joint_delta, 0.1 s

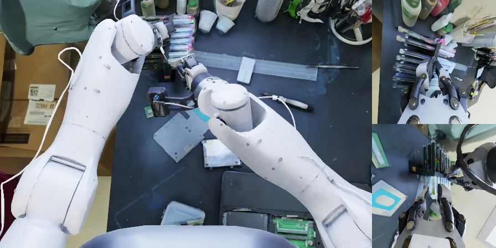R joints -34 -72 24 -72 -113 -28 22, 594 22 136, 68 45 -58, 56 21 80, 21. L joints 25 -97 -74 -30 45 21 -44, 683 59 138, 55 -30 -78, 21 -85 48, 0. Camera 185 -5 1017, 28 1 -96, 4 -100 0

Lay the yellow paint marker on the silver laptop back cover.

R505493498518498502491501
